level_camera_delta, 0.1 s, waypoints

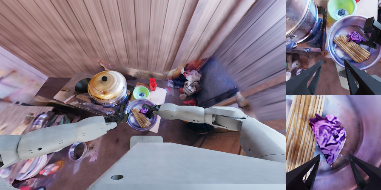R 67 846 234, -21 97 13, 58 1 82, 79. L -156 682 176, 12 88 45, 97 0 -26, 60. Base. Head 0 62. Camera 905, 0 88 47, 100 0 0

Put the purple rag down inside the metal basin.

R502500502501500499511 L501500500500500500501 B500500500 E500497
